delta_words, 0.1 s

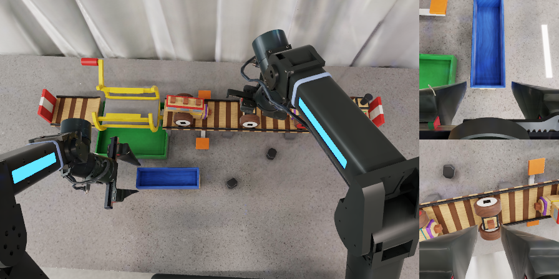R 106 661 302, -11 98 14, -98 -14 16, 28. L -193 765 167, 52 85 0, 1 -1 -100, 66. Camera 845, -1 94 33, 100 1 0

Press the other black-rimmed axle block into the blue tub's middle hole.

R left 5 down 3 away 17 tipaway 5 ccw 5 tipright 5 close 1 L left 3 up 6 away 2 tipaway 0 open 1
